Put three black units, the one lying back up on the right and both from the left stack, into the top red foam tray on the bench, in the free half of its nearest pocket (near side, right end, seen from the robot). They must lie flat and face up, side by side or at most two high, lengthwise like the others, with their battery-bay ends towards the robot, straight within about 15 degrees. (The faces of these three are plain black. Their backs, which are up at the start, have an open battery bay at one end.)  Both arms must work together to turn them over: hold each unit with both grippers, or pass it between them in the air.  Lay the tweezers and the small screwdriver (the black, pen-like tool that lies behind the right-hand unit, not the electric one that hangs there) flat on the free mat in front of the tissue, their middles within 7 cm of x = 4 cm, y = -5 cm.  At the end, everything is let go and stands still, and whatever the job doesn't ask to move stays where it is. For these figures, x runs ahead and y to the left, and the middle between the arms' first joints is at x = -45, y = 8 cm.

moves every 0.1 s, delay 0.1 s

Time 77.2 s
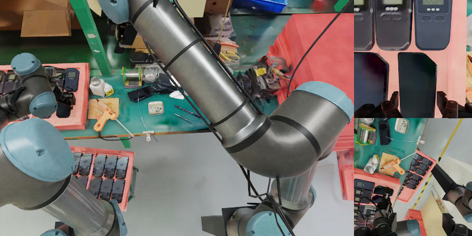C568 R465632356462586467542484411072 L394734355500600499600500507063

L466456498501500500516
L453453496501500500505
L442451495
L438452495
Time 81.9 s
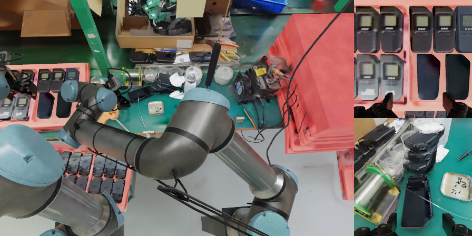C568 R462745377553577536545509411072 L367711354500600500600500507080

R500502500
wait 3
R502504501500500500493
R504507502500500500493
R506509504500500500493
R508510505
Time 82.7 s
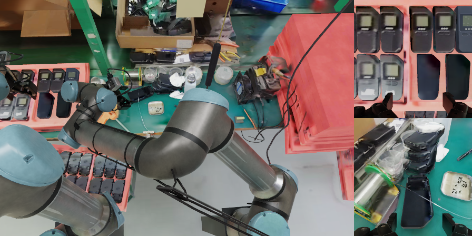C568 R462746377554577536545509411069 L367711354500600500600500507080

R509510505
R508509505
R508508505
R507508505
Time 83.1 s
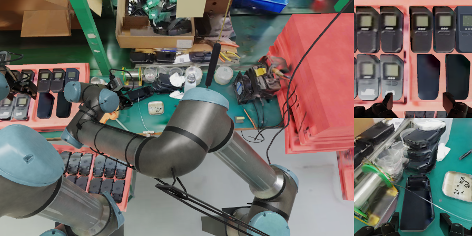C568 R464749378554577536545509411065 L367711354500600500600500507080

R507507504
R506507504
R506506503
R505505503
